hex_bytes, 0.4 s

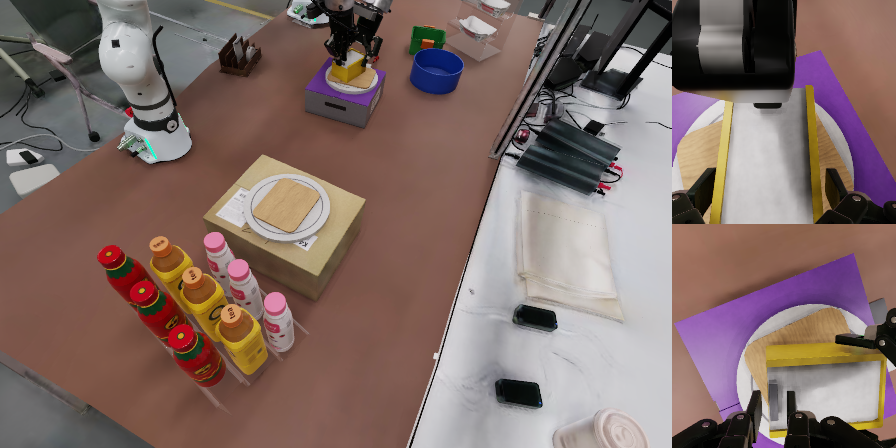R 56 653 1172, 7 99 9, 64 -12 76, 24. L 99 689 1226, -36 84 -40, -75 0 66, 85. Camera 841, 5 80 59, 100 -6 0

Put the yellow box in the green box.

7FD7FF770800800800B7382780576F800800800000
